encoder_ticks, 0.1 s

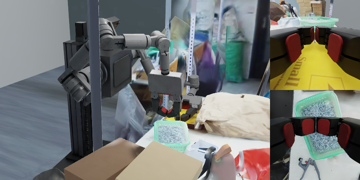R joints 46 94 -40 -60 -17 -75 133, 496 -133 142, 0 29 -96, 100 -2 0, 1. L joints -112 -80 94 -71 -94 89 87, 520 73 40, 1 -99 -12, -100 0 -6, 28. Torso joints 390. Base. Head 0 30. Camera 915 -1692 884, -34 87 -34, 93 37 0
2574,3114,1591,1364,1849,1190,3556,1,770,1142,3120,1238,974,3062,3039,28,390,0,0,2048,2048,2389

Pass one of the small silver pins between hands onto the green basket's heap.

2574,3114,1591,1364,1849,1190,3556,0,770,1142,3120,1238,974,3063,3039,74,390,0,0,2048,2048,2389
